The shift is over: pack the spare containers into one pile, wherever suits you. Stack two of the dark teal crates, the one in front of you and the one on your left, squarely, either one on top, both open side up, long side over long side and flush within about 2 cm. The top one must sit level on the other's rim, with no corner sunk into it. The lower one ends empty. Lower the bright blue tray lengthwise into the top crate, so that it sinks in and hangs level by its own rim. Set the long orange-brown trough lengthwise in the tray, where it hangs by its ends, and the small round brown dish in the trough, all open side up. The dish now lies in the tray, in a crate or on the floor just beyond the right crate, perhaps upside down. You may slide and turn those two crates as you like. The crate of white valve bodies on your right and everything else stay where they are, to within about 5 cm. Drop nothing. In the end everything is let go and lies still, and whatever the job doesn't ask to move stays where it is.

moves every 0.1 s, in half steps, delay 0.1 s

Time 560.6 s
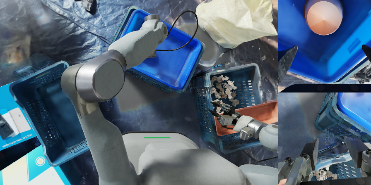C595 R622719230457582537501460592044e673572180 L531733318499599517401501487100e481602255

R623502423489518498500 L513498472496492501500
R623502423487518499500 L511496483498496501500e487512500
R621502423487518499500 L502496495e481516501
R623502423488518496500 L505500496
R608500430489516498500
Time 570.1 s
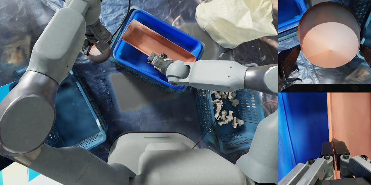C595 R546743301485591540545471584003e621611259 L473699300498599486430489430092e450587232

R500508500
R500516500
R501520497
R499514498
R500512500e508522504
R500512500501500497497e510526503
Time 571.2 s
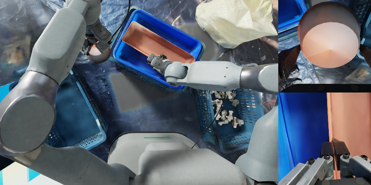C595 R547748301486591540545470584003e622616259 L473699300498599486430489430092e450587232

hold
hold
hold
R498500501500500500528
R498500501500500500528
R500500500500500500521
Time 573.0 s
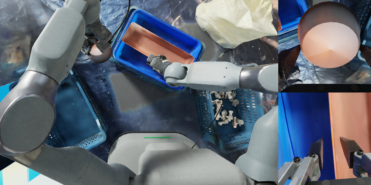C595 R546747300486591540545470584029e625614258 L476698300503599485430492429092e449588232

R514430475 L574480498493486464490
R515418477492502520511 L586474502491484459490
R516418481482504537511 L592472500490482455490e488522502
R527428498475510543507 L590474501489482453490e484526502
R518438504475510548500e605486444 L582476497490482455490
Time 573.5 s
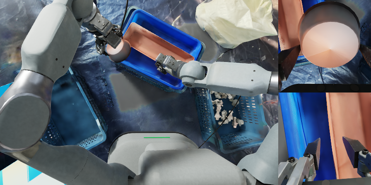C595 R550729294467590528551492585039e642607250 L500691300544588481442511419092e446593232

R522444509475512548500e592500444 L577478495488480455490
R530446512474512546500 L577476495485480454490
R530448512473512548500 L571480491483480455490
R528450513473512548500 L567482490483480455490
R528452511472512546500 L561484486483482455490
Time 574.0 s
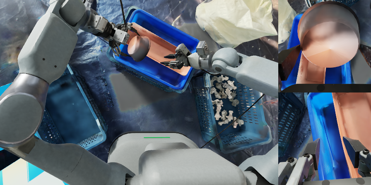C595 R554714293430571511551538577039e664610237 L520683300579559483466520408092e439604231

R526450512472512546500 L560484484481482456490
R528450511472512546500 L553486482480482456490e468566484
R528452511473512548500 L550486479480482456490e468570482
R528452511473512548500 L544486480478482457490
R529456509472512546500 L540486477476484458490
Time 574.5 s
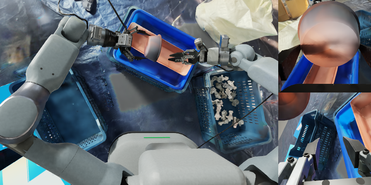C595 R559699294406534504530576557039e673621231 L533678297598520493490512401091e433619228

R529454509472510546500 L537490478476482458490
R528456507472510546500 L534492477476482458490e482568481
R524464508476510539500 L528494477480486465490e485562482
R520470503478508534500 L523492483484490470490
R516478503486506525500 L517492487488494479490
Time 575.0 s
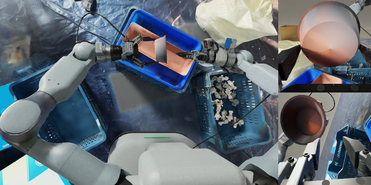C595 R564686295400496508499593536039e675630229 L541674294599486507506495400091e430631225

R511490502492504514500 L513500489491496488490
R508494504496502506500e496494506 L508498493496498495490
R505498502e494490507 L502498495
R503504501
hold
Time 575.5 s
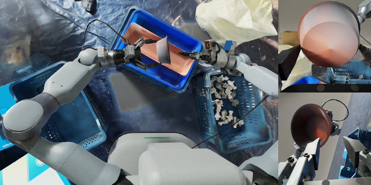C595 R565685295401490510494595532039e674632230 L543674292598481509508491401091e430633225

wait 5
R484496504
R468494505
R449490506
R443488506
R450490504e474490529
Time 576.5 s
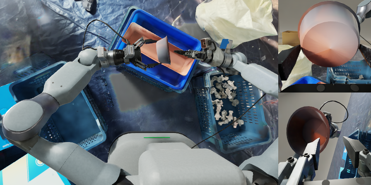C595 R557684297401491511495595532039e671632233 L542674292598481509508491401091e430633225

R460492502e477488525
R468498499
R472498500
R477498500
R481496501
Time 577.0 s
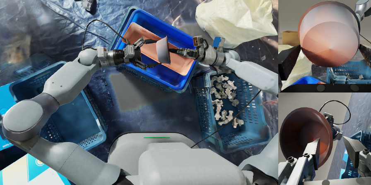C595 R549683298401491510495595532039e667630237 L542674292598481509508491401091e430633225

R485498499
R487498499
R486498497e487490511
R484498497e486488514
R486500497
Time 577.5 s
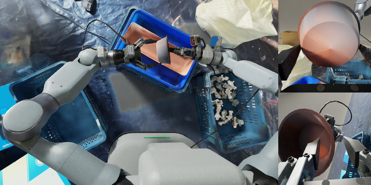C595 R546682299401490510494594532039e665630239 L542674292598481509508491401091e430633225

R493500498
R497502497500500500460
R497502499500500500460
R499502498500498500473
R499500498500498500493
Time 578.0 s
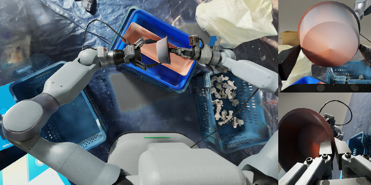C595 R545682299401491510494594532004e664629240 L543674292598481509507491401091e430633225

hold
hold
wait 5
L499502503500500500514
L499502503500500500511
L499502503500500500509
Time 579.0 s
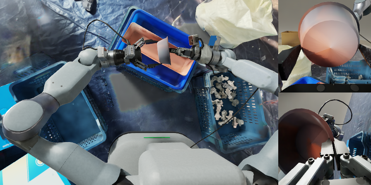C595 R545682298401490509494594533004e664629240 L542674293598481509508491401098e430633225

L503500497
L504498494
L504498494
L502498495
hold
hold
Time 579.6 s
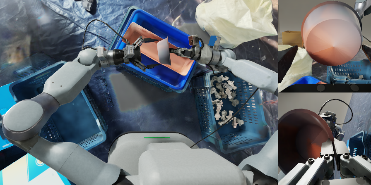C595 R545682298401490509494594532004e665628239 L542674292598481509507491401100e429634224

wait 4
R512502498 L489502500
R523504498 L476504498
R543522501497506486497 L442516494501500502500
R556542507493512470497 L419524488504500505500
R548550510491516459497 L413544455511512519500
R530554512488518451497 L421558420520526531500
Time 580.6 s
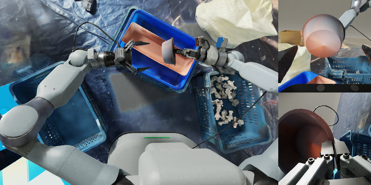C595 R555691300402511518515595528004e669623235 L529680285599487501501495400100e426633219

R523552511488518451497 L424558411524530536460
R523554511490518450497 L427558407525530538460
R523558511489520448497 L428558405525532538465
R523556511489520448497e491468499 L432556402527534537485
R521556509489518448497e483478513 L433554401527532537495e476492434
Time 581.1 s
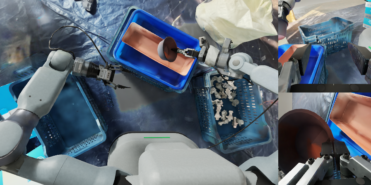C595 R563709305425558532563577509004e669610232 L510697258592526472468512406057e420628207

R518552513488518451497 L435552400524532536500e475496426
R516550513490516450497 L440548401523534534500
R521554518489516448497e444496551 L442550400526536535500
R519566516492516454497e451532552 L441552398526534535500
R511576517492516462497 L442550396525534533500
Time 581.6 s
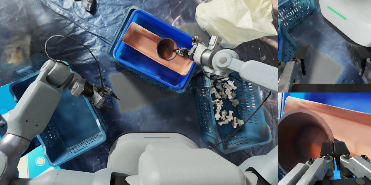C595 R570724309465587534591541489003e660609240 L491714231563564456435513425056e415628187

R505584507494508479497 L444550395523536534500
R500582506498502494497e491576521 L447552396524536536500
R508576504e509584507 L455546408522532530500
R502568499 L464538415518526525500
R499546503 L478526440513518517500
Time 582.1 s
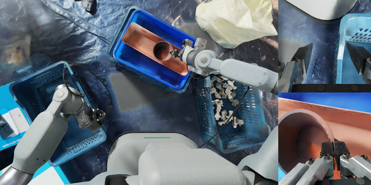C595 R570744309475591532594531485003e654623247 L474728208525588459413501450056e414632166

R501534504e509548497 L493514458505512509500
R503518503e512538493 L497506482503506503500
R502508499 L503502490
hold
Le500492504
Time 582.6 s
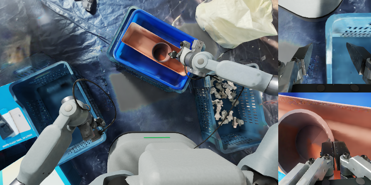C595 R570748309475591532594531485003e655630247 L473730203519590461411499455056e415633158

Le500492504
hold
hold
hold
hold
R500500500500500500521 L502504499
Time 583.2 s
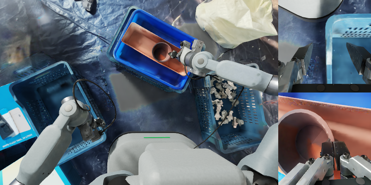C595 R570748310475591533594531485003e655630247 L473730202520590461411499454056e415632159

R500500500500500500521 L501510497
R500500500500500500516 L500524496
Re512520491 L502534493e496486523
R504462494e529506481 L500542489e496484529
R508428486 L500548487
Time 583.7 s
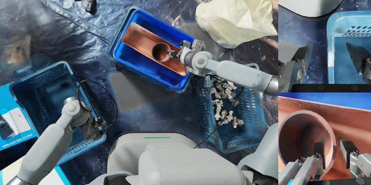C595 R571746309476592532594531484023e658630245 L474737202520590462411500455056e415631162

R519414499509484501533 L499546485
R536424510516468498533 L500542483
R558462523522458496522e556486449 L503540484
R559490533524448495506e547500455 L503536484
R568506534523448494500 L503532484
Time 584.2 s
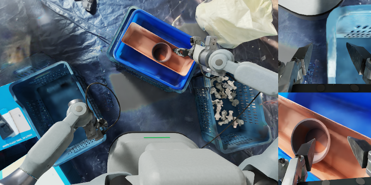C595 R579732313465586536593530520055e668624236 L475747199520590461411500455056e414629168

R572506539523450494500 L503530486
R573506541524450495500 L503528486
R574504545526450495500 L503528484
R577506546525452493500e498490501 L501520487
R577504546525452493500e489494510 L499514492
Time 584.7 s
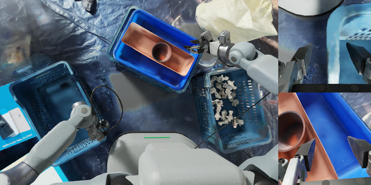C595 R594732321449579534571517569055e673624231 L476754196520590461411500455056e414629173

R574506545525452493500 L499508496
R572506546523454494500 L497504497
R555510533517468494500 L497502499498498501460
R541508525511484496500 L497502499498498501460
R519506510506492498500 L496502500500498500460
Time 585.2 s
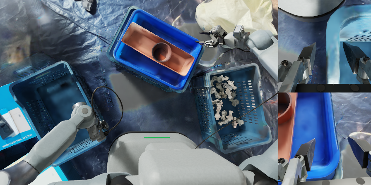C595 R607732329440575527542500591055e669625235 L476755196520590461411500454025e414629174

R510506505 L497502499500498500474
R502506499 L503500501500498500482
R500506500 L501500502500498500482
R500506500 L501500502500500500482
hold
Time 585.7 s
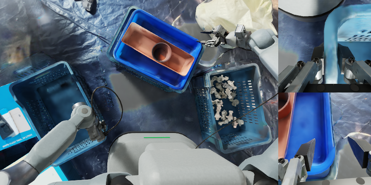C595 R608733330441576527541499591055e669626236 L476755196520590460411499454018e414629174

hold
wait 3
L508498504
L513498506500498500490
L530494512500494500490
L547492517501492497490
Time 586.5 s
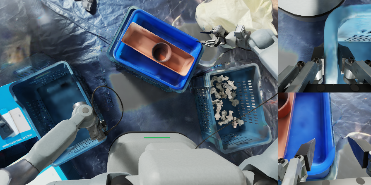C595 R608733330441576528541499591055e669626236 L477755197519590461412498452018e414629177

L564488523500492496490
L574486528500490496490
L556488520
L553492521501496497490e510492560
L561494533501490497490e515490582
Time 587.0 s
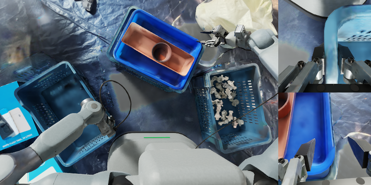C595 R608733330441576528541499591055e669626236 L490754202523590463417498444017e415630190

L563490538501492497490
L556492541500492500490
L557494549501490497490
L552496549501490497490
L545496554502488499490
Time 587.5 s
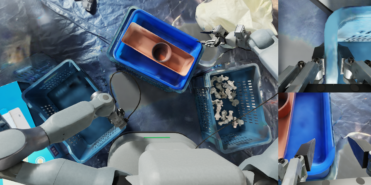C595 R608733330441576528541499591055e669626236 L504753213527590465424498436017e420628208

L546494560501488497490
L542494561501488497490
L535496566504488499490
L530494570504486499490
L526494569501486497490e523490538
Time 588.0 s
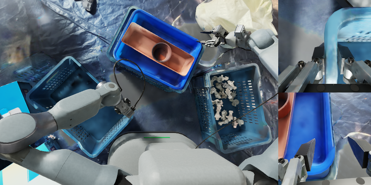C595 R608733330441576528541499591055e669626236 L512753228531590469433498426017e426629219

L521494573501486497490e522488537
L513494576502486499490
L510494573504488499490
L507492576504488499490
L503494578504486499490
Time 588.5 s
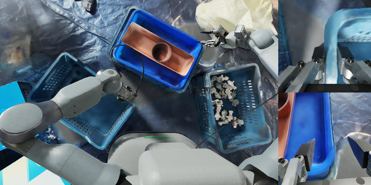C595 R608733330441576528541499591055e669626236 L515753245535590473443498418017e430628225

L501492572504488499490
L502494546502494499490
L503494537502496499490
L503492537501494497490
L501492538501494497490
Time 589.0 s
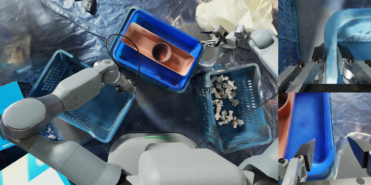C595 R608733330441576528541499591055e669626236 L513753257537590477451498413017e432628228

L503492531e509490512
L505494524502498499490e509488512
L502492523
L504492518504498499490
L503492508501500497526
